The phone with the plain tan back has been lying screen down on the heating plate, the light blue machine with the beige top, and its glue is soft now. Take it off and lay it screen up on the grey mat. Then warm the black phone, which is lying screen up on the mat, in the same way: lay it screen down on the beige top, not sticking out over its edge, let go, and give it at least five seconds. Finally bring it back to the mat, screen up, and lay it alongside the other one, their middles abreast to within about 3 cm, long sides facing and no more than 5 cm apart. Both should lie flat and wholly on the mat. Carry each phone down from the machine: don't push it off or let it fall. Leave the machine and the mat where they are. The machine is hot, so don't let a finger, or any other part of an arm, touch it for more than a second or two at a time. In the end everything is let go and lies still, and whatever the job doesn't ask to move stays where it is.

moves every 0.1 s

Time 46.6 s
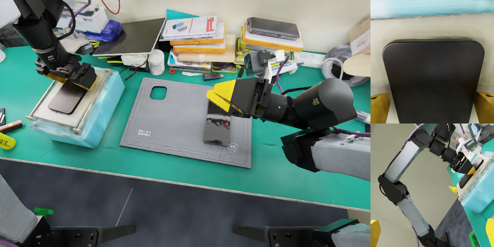C564 R510577309403488522500587549093 L421610338501600499596499471073

L500500498500500500482
L500500498500500500486
L500500498500500500486
L500500498500500500486
L501491498502500500490
L503482498505500500490
L513468496512501494490
L522454494519502488490
L534445494525504480490
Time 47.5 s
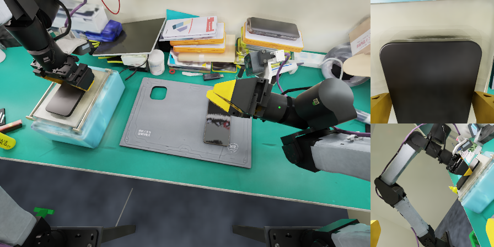C564 R510577309403488522500587549093 L423605334504600504596497471071

L545444499529506473490
L554452501529509468490
L561459503528511466490
L568460503527514465490
L573456503527515464490
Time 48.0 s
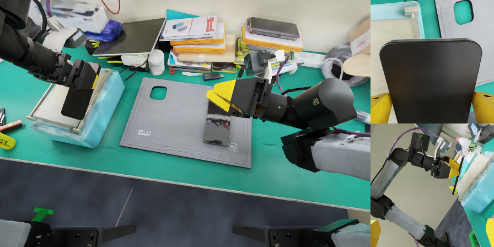C564 R510577309403488522500587549093 L437595329535590526590476463071

L582452500527517462490
L587450497526518461490
L590449494523520459490
L591447493520521459490
L589446491515521458490
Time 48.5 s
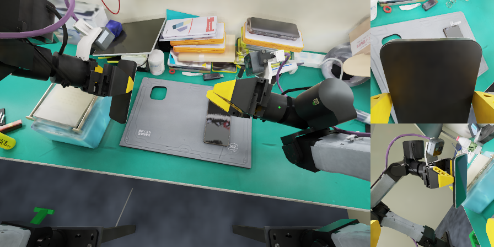C564 R510577309403488522500587549093 L465589324569566529569451446071

L587445488511521457490
L579445487505520457490
L572447486500520458490
R498499501 L558453488496518461490
R497498502 L546462489493517465490
